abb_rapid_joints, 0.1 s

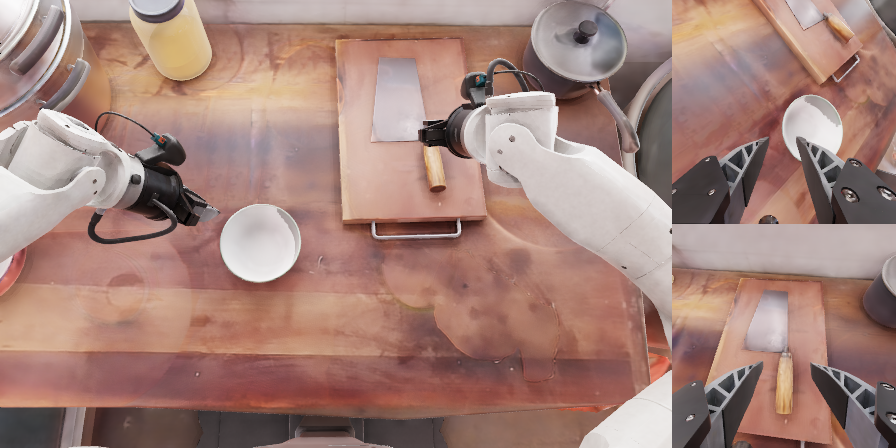R joints -11 -31 7 -103 127 42 -52, 521 -207 147, 51 10 -86, 13 -99 -4, 56. L joints 136 33 -116 -106 -102 40 -22, 389 192 136, 9 -47 -88, -63 -71 32, 33. Camera 140 -8 866, 29 -1 -96, 0 -100 1
T_ROB_R: MoveAbsJ [-10.5,-31.2,6.7,-102.7,127.0,41.6,-52.0], vmax, fine, tool0;
T_ROB_R: g_MoveTo 55.9;
T_ROB_L: MoveAbsJ [135.8,32.6,-116.3,-105.9,-102.3,40.3,-22.0], vmax, fine, tool0;
T_ROB_L: g_MoveTo 33.5;

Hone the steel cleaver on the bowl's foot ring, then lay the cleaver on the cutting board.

Stop;
